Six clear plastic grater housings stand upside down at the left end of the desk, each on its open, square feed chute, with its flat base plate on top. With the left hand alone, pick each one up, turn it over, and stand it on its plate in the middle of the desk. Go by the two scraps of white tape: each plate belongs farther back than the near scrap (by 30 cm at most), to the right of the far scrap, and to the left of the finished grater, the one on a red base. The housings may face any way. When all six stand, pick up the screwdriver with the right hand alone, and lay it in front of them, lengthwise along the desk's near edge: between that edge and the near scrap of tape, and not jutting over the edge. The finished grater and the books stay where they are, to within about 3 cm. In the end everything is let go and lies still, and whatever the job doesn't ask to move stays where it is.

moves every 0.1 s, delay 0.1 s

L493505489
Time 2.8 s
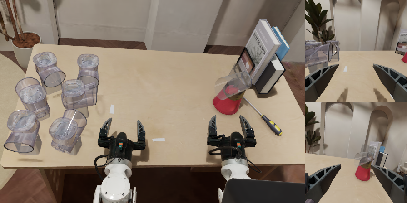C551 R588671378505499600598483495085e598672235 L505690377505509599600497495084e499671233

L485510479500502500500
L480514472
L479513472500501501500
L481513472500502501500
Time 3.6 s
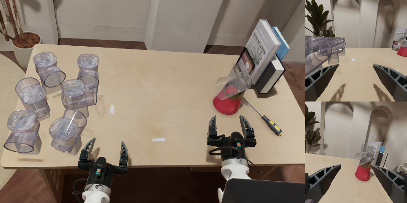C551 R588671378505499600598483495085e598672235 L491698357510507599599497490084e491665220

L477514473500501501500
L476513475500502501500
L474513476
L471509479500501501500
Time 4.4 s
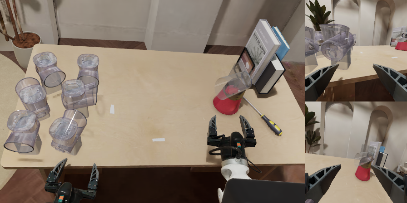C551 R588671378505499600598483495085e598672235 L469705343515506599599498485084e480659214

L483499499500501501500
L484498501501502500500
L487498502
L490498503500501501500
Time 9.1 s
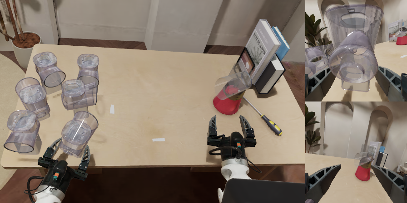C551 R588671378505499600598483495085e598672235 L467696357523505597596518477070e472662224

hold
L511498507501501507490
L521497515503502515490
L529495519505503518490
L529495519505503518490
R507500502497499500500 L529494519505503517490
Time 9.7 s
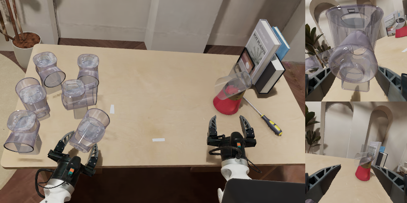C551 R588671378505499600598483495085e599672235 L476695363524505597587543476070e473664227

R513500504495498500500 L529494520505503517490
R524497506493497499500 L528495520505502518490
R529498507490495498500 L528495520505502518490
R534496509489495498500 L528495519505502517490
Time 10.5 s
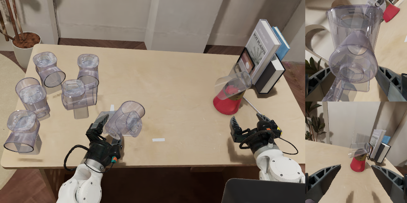C551 R608673383492530595597482514085e615670243 L498691378528503596551584483070e477669239

R531496509491496497500 L527497519505502518490
R518498505495498499500 L528496519506502518490
R509497503 L528497519505502518490
L528496520505502518490
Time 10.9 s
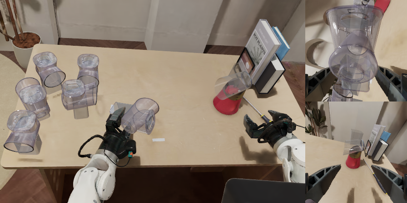C551 R616672385489537592597481519085e623669248 L508690385530503595526596489070e478670247

L528495520506502518490
L527495520506502518490
L527496519506502518490
L528496519507502517490
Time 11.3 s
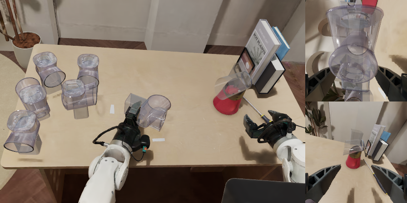C551 R616672385489537592597482518085e623669248 L519688393532502595500600498070e479671256

L528496519507502517490
L528496520506502518490
L527495520506502518490
L528496520507502518490
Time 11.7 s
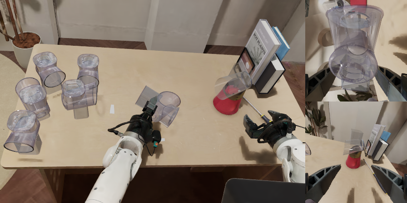C551 R616672385489537592597482518085e623669248 L529686400534501594475596508070e482671266

L528497520507502518490
L528496520507502518490
L527495520507501518490
L527496519507501518490
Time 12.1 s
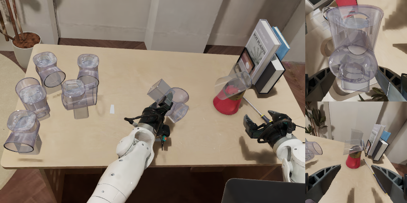C551 R616672385489537592597482518085e623669248 L540685408536500593451585519070e485668277

L528497519507502518490
L527497520507502518490
L527497520507501518490
L526497518508501518490
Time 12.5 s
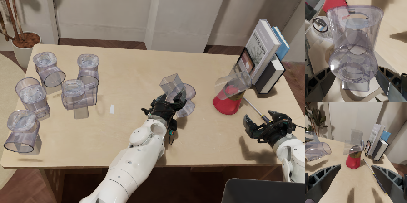C551 R616672385489537592597482518085e623669248 L551684415538499592432568529070e490665287

L525498517508501518490
L518499514508501518490
L515499510508502518490
L510501508508501518490
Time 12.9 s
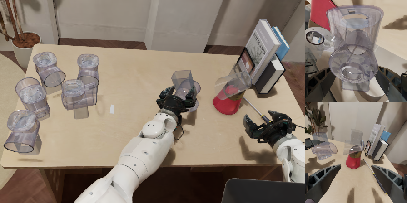C551 R616672385489537592597482518085e623669248 L559683420541498591418544537070e496660296

L510500507508501518490
L510501507508501518490
L510500507509501518490
L509503506509501518490
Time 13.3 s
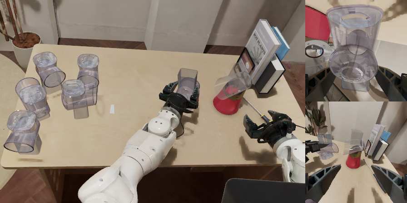C551 R616672385489537592597482518085e623669248 L563684423542498591411518542070e499656301

L508505505508501518490
L505507503505501510490
L503506501502501503490
L501508500
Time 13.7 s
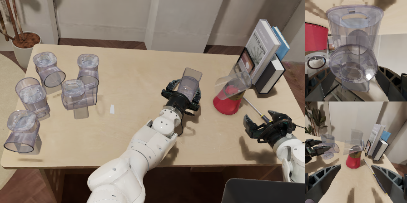C551 R616672385489537592597482518085e623669248 L565686424544497590410501544070e503653304

L500507501
L501507501
L501506501
L500504500
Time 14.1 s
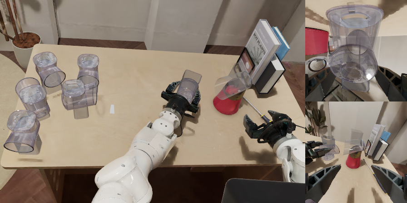C551 R616672385489537592597482518085e623669248 L565688425544497590410501544070e506651305

L499503500
L499503499
L499503499
L499503499
L499503499
L499502499
L499502499
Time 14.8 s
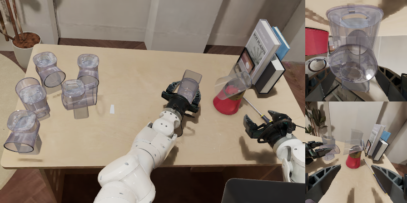C551 R616672385489537592597482518085e623669248 L565688425544497590410501544070e507651305

L499502500
hold
hold
hold
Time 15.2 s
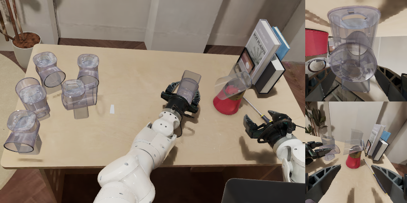C551 R616672385489537592597482518085e623669248 L565689425544497590410501544070e507651305

hold
L501500500500500500515
L501500500500500500515
L500499500500500500513
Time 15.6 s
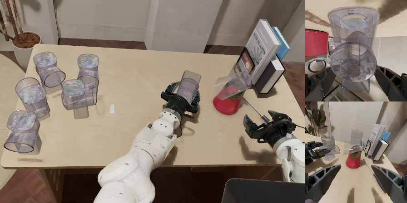C551 R616672385489537592597482518085e623669248 L565689425544497590410501544082e507651305

hold
hold
hold
hold
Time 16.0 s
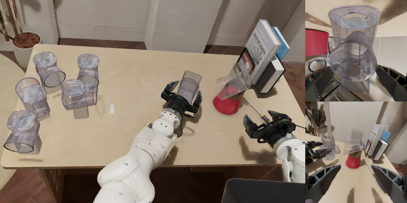C551 R616672385489537592597482518085e623669248 L565689425544497590410501544083e504653304

L495495489
L490491478
L488481468
L489471466
L483476470498500492500
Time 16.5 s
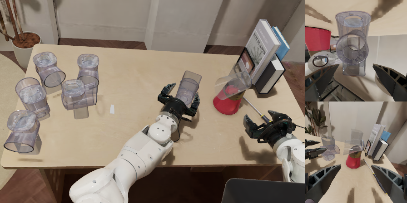C551 R616672385489537592597482518085e623669248 L559682415543498590410500543083e489658296

L477489473495499486500
L472498475492498484500
L472498476492498483500
L472499476493498483500
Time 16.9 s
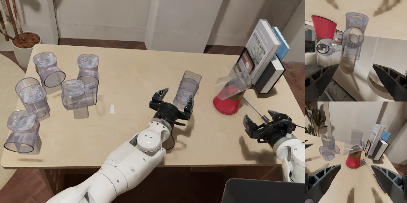C551 R616672385489537592597482518085e623669248 L549679405540498591411524540083e476662286

L472500476494497484500
L471501476494497484500
L472501476493498483500
L471502476493498483500
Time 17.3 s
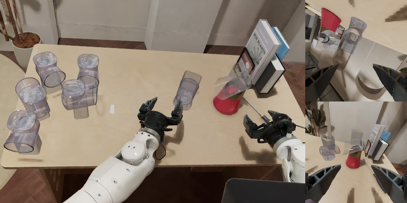C551 R616672385489537592597482518085e623669248 L538680396537499593419549533083e468663274

L472501476494497483500
L472503477495497484500
L472504477495497484500
L471505477494497483500
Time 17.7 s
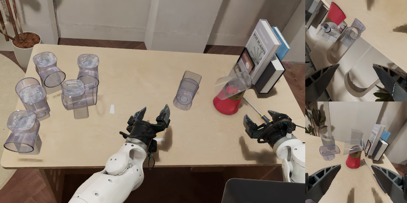C551 R616672385489537592597482518085e623669248 L526681387533499594432569524083e461663263

L472504476494498483500
L471504477495497483500
L471505477495497484500
L471506477495497484500
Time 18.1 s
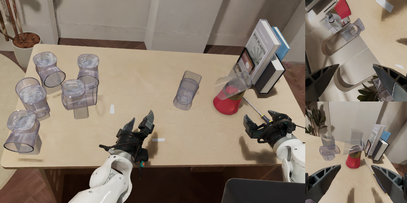C551 R616672385489537592597482518085e623669248 L515683378529500596451586515083e457660252

L471506477495497483500
L472506477495497483500
L472507477495497483500
L471507478496497483500
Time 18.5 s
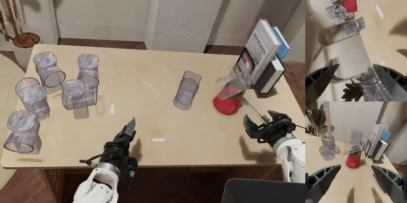C551 R616672385489537592597482518085e623669248 L503686369525501597474596506083e453657242

L471507478496497483500
L471507479496497484500
L471507479496497484500
L470507479496497483500
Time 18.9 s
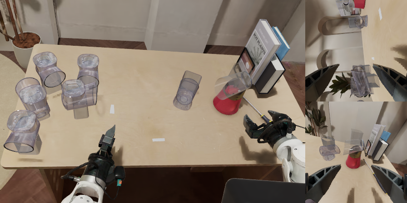C551 R616672385489537592597482518085e623669248 L492689361521501598498600499083e452652233

L470507479497497483500
L470508479497497483500
L469510480496497483500
L469509481497497483500
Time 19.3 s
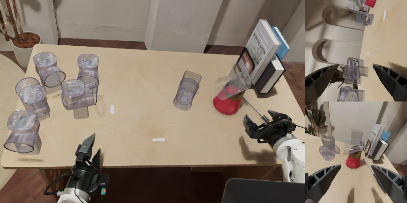C551 R616672385489537592597482518085e623669248 L480692353518502598524597494083e451648227

L468508481497497483500
L468509481497496483500
L468509482498496484500
L468509483498496484500
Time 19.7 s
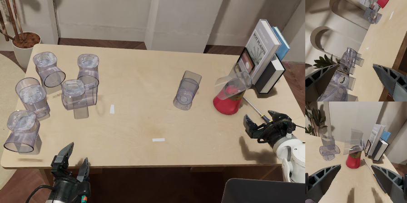C551 R616672385489537592597482518085e623669248 L468696346514502599548587491083e450644222

L466509484498496483500
L466509485498497483500
L466509486498497483500
L466508488498497483500
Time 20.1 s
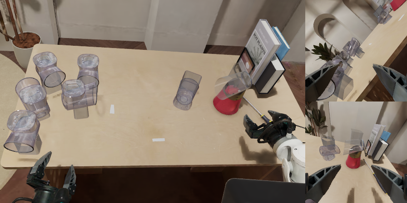C551 R616672385489537592597482518085e623669248 L454699341510503599569572491083e448642221

L465508490498497483500
L464507494499496484500
L466505497499496485500
L479502500500498491500
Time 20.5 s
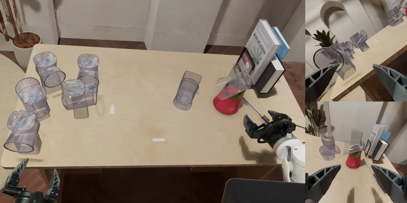C551 R616672385489537592597482518085e623669248 L440702338505504600585552494083e446640223

L485501502500499490500
L484502504500498485500
L489500504500498491500
L492499505500498490500
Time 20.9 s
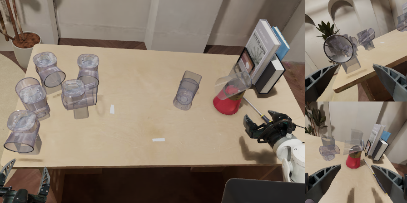C551 R616672385489537592597482518085e623669248 L434703339503504600592539495083e444639225

L491499505500497485500
L494498505500499490500e504505499
L496499504500499491500e507508496
L490498505501496489500
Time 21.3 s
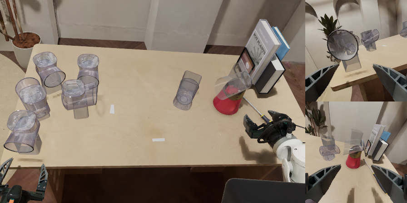C551 R616672385489537592597482518085e623669248 L432704340501506600598522497083e444639226

L492497506501497490500
L494498506501498490500
L495499506500498489500e506507499
L495499507500498490500e508509497
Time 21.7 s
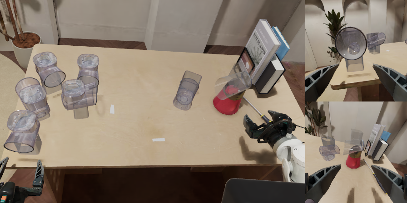C551 R616672385489537592597482518085e623669248 L430704342499507600600507500083e445641226

L494496505502497492500
L497496503501499497500
L498498501
L499498501
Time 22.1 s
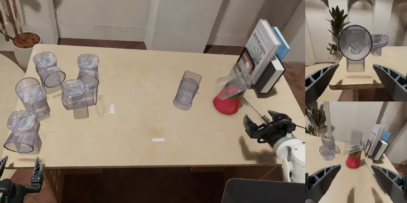C551 R616672385489537592597482518085e623669248 L428703343498506600600500502083e446643226

hold
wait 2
L499500514
L498502528
L498501535
